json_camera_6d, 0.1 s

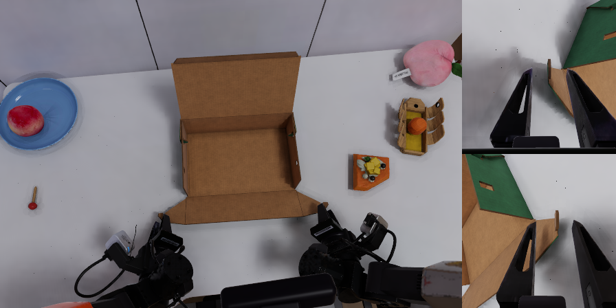R 206 124 822, -5 -63 77, 65 56 51, 31. L -150 147 815, -6 -63 78, 61 -64 -47, 31. Camera 870, 0 -34 -94
{"right": {"position": [0.206, 0.124, 0.822], "rotation": [0.754, -0.533, -0.384, 0.655, 0.562, 0.505], "gripper": 0.031}, "left": {"position": [-0.150, 0.147, 0.815], "rotation": [-0.787, -0.448, -0.423, 0.614, -0.636, -0.467], "gripper": 0.031}}

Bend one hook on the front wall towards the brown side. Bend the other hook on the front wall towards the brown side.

{"right": {"position": [0.208, 0.119, 0.829], "rotation": [0.755, -0.531, -0.383, 0.653, 0.568, 0.500], "gripper": 0.032}, "left": {"position": [-0.152, 0.143, 0.822], "rotation": [-0.791, -0.443, -0.422, 0.609, -0.641, -0.467], "gripper": 0.032}}
